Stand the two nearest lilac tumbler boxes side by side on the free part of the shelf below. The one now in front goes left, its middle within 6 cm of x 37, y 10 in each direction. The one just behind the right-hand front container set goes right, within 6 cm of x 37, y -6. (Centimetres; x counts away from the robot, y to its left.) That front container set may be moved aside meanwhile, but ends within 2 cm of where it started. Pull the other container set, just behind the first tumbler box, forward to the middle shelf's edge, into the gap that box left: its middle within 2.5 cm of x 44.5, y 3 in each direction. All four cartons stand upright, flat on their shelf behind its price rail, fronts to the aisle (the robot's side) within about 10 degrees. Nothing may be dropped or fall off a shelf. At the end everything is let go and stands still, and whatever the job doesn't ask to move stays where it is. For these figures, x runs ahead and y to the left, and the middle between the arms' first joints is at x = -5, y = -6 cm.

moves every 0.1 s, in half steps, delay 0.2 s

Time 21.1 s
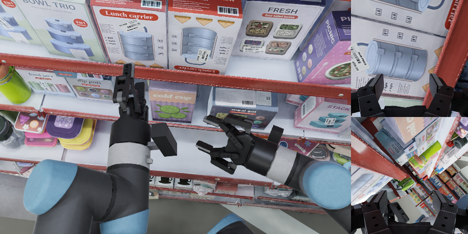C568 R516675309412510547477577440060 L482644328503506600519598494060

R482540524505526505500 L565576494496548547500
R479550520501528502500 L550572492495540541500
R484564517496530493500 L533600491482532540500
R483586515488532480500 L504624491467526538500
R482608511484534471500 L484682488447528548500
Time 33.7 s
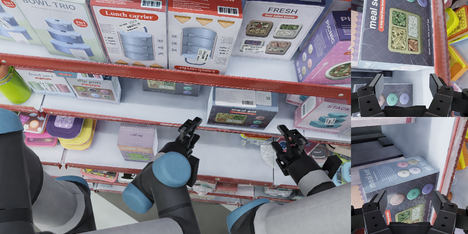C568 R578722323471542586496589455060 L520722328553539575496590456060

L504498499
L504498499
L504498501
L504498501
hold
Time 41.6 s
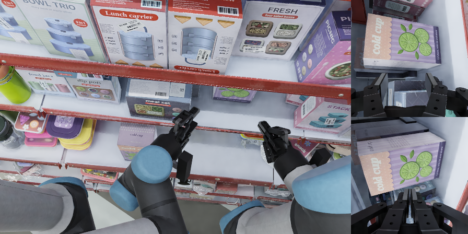C568 R564704324467534588496593462003 L519704330557528577497595468050

R518498597513506496500 L529496590
R507498585512506497500 L514500579
R504498565508504498500 L510500559
R502500529 L504500528
R497500513 L502500514
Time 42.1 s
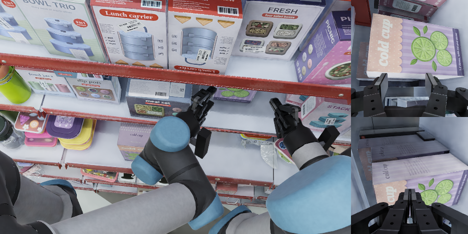C568 R571703341471526592498596472001 L528703346557526578498595470050

hold
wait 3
R499502511501506498499 L499500513
R500502521501514496499 L501500525498498501500
R498500544502526493499 L502500551498484507500
R497500557500532494499 L504500567499470511500
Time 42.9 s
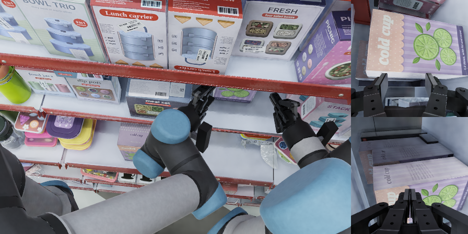C568 R571703345474526593498596473001 L528703349557526578498595470050

R498502567500528494499 L506502573501462512500
R500504566501520496499 L507504569503464512500
R499506563501510498499 L510506559503468510500
R495506557502506499499 L513506554503472510500
R488506539 L519506532502482506500
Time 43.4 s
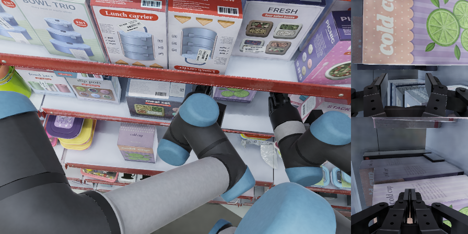C568 R571703358493526596498597474001 L529703364536529589497595470050

R482504524 L523504516501490504500
R482502509 L523502502
R485502506 L518502499
R488498501 L513498494
R489494497 L510494493
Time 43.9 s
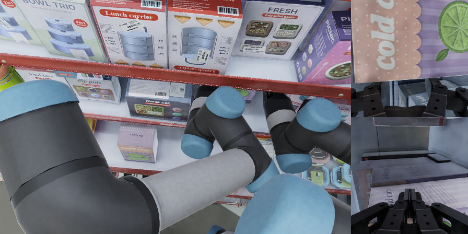C568 R569703365495525597497597475001 L533703370524529593497596471050

R490490494 L510490493
R491488496 L510486493500500500500
R493492498 L512488492
R494494500 L512492492
R494498500 L513494494
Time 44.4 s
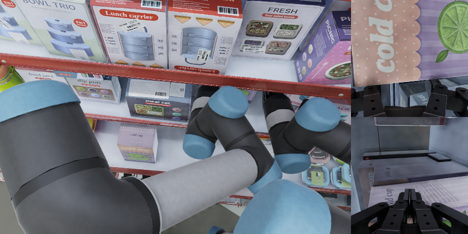C568 R568702364496526597497597474001 L533703369523529593496596471050

R492498500 L513494494
R492498500 L513494494
R492498500 L513496494
R492498500 L513496494
R492498500 L513496494
R490498486 L512496482499510496500
R489496474498496501499 L510494470500516494500
R486496448499492502499 L510494445499528490500
R483496432499488502499 L507494429499536488500
R480496420499484504499 L507494419498546486500
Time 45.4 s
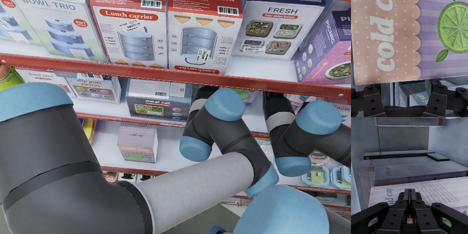C568 R568702361496526596497596474001 L532702367528529592497596471050

R481494424499480504499 L507492421500548485500
R483482440498480507499 L510482437500542485500
R483474453496480507499 L510472447499536488500
R479470454490480509499 L507466450497528490500
R477474446486480508499 L502470441496524493500
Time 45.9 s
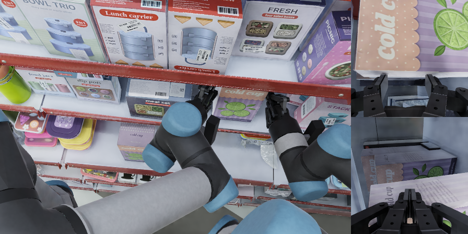C568 R567700346485528595497596472001 L531701352556526579497596471050

R470480428480480510499 L497478422494518493500
R466486414476482511499 L493484407494518493500
R461494403472486512499 L488490396492514494500
R456496402470490510499 L483494395491514496500
R451504406469498507499 L476500399486510495500
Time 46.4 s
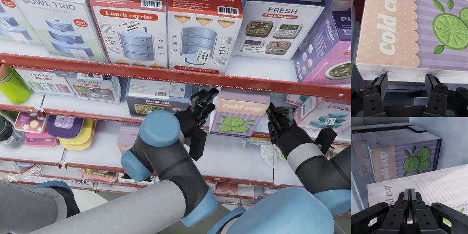C568 R563696332472540587496590457001 L528697338567527570496594467050

R448510409468502505499 L473506402482510497500
R450546433474504503499 L475542426482510497500
R454578455476502503499 L482574449486510495500
R458618483482500503499 L487612477490510494500
R460632492484500502499 L489628489490508494500
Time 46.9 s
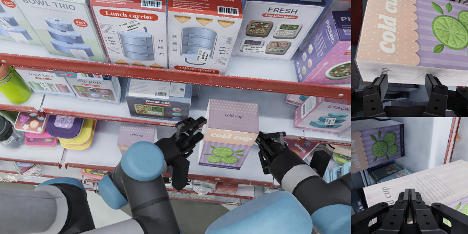C568 R555701313471558576494578438001 L520703319570534563494590457050

R460644499487500504499 L486640495490508494500
R458642497487502504499 L486638495492508494500
R457644495489500505499 L486638495495506495500
R457644495489500505499 L484638496
R457644493491498507499 L486640495498500501500
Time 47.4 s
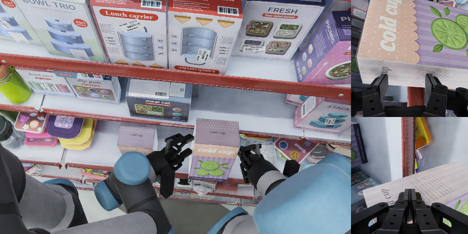C568 R550731313473567569493571429001 L514733318573537557495587451050

R457644493493498506499 L486640495
R463630500498496507499 L491628505504496501500
R465618508498494507499 L495614512508496500500
R476584527501492510499 L505580532519492501500
R484564540503492512499 L512558544527492501500
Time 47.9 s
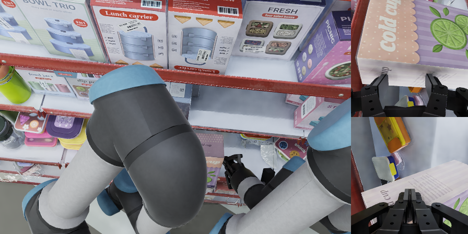C568 R544763314472569567493568427001 L508764318571538559495587450050

R489546551508490512499 L517540555533490499500
R489544551507490510499 L517540555531490500500
R488542545509490510499 L518538549525492499500
R487538537509490510499 L516534543518492499500
R486532525508492508499 L515528531510494499500
